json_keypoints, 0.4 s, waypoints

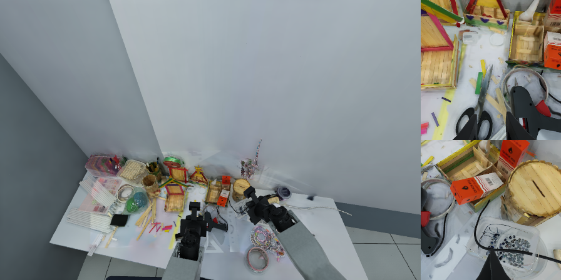R 508 -77 180, 55 40 -73, 64 -77 6, 0. L 456 153 171, 75 3 -66, -1 -100 -6, 24. Base. Camera 157 60 1002, 67 4 -74, 3 -100 -2
{"right": {"points": [442.2, -126.0, 267.4, 502.0, -69.8, 179.3, 514.8, -85.2, 180.4]}, "left": {"points": [365.7, 149.3, 250.4, 455.3, 131.1, 169.6, 455.8, 174.8, 172.2]}, "base": [0.0, 0.0, 0.000]}

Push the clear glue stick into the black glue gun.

{"right": {"points": [437.5, -91.0, 242.1, 485.6, -26.9, 152.2, 500.5, -40.2, 152.9]}, "left": {"points": [338.1, 110.2, 216.7, 425.4, 89.6, 134.0, 426.0, 133.2, 135.3]}}
